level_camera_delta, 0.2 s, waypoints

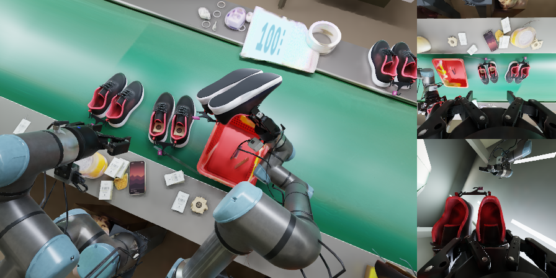R 126 668 331, -62 -71 33, 41 -66 -63, 74. L -260 599 208, 20 87 46, -92 1 40, 88. Camera 1025, 0 95 31, 100 0 0

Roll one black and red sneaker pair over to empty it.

R517478473516500510461
